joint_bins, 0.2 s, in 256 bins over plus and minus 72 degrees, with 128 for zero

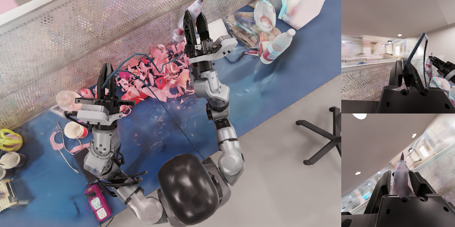R joints -88 -34 -11 -10 65 33 -52, 382 -185 547, 86 -20 47, 11 -83 -55, 37. L joints -102 39 -1 -4 -72 53 22, 343 46 563, 73 -51 45, -56 -82 -2, 3. Camera 116 16 952, 20 -10 -98, -47 -88 0

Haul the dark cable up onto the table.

129 129 126 129 128 126 126 0 114 125 123 142 139 121 125 0
